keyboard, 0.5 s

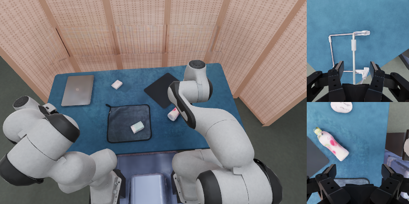R 183 876 523, 1 100 -2, 9 -2 -100, 85. L -601 1012 432, 0 100 0, 81 1 -58, 51. Camera 1176, 0 85 53, 100 0 0

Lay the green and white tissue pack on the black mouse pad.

R> a113 f80 s3 q10 L> r54 x1
